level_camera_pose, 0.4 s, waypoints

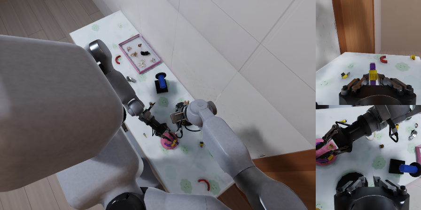R 100 874 319, -18 92 35, -31 -39 86, 19. L 94 1007 184, 75 27 -60, -63 4 -78, 18. Camera 1105, 0 93 38, 100 0 0
R525719330482592535469461586019 L523752296575527440437504422018

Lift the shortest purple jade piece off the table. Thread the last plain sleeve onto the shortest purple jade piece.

L524746309587517454463460416000
